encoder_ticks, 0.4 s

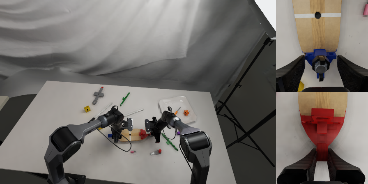R joints 18 117 -69 30 47 -102, 328 -107 23, -6 36 -93, 99 16 0, 18. L joints -36 111 -74 1 60 46, 292 95 63, 0 2 -100, -99 -12 0, 60. Camera -70 -37 919, 64 3 -77, 9 -100 3
2253,3378,1263,2388,2586,882,18,1640,3316,1210,2054,2726,2569,60

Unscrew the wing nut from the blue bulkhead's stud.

2253,3378,1263,2388,2586,882,3,1642,3306,1188,2056,2754,2589,15
